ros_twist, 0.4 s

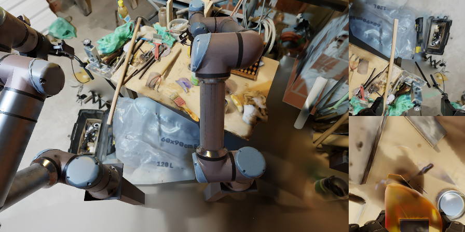R 744 -175 42, -1 0 -100, -97 23 1, 77. L 372 371 426, 47 1 -88, 0 100 1, 88. Camera -177 -30 962, 47 -1 -89, -5 -100 -2

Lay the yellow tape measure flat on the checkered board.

right_twist: {linear: {x: 0.001, y: 0.000, z: 0.000}, angular: {x: 0.00, y: 0.00, z: 0.00}}
right_gripper: {position: 0.037}
left_twist: {linear: {x: 0.000, y: 0.000, z: 0.000}, angular: {x: 0.00, y: 0.00, z: 0.00}}
left_gripper: {position: 0.088}
